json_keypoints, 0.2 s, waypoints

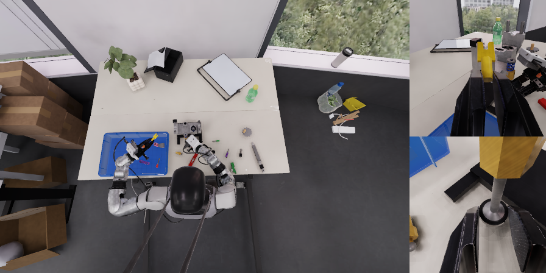R 309 51 31, 55 63 -55, 76 -65 1, 25. L 258 216 195, 68 -73 -5, -73 -68 -1, 9. Camera 19 -43 1053, 30 0 -95, 3 -100 1
{"right": {"points": [243.4, -25.4, 96.8, 291.8, 65.3, 30.9, 326.2, 35.9, 31.3]}, "left": {"points": [176.4, 303.1, 200.8, 247.9, 205.9, 194.5, 269.0, 225.7, 194.9]}}

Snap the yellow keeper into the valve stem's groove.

{"right": {"points": [243.3, -23.9, 101.6, 296.9, 62.2, 35.5, 321.3, 41.1, 35.6]}, "left": {"points": [176.4, 303.1, 200.8, 251.2, 209.0, 194.5, 265.8, 222.7, 194.7]}}
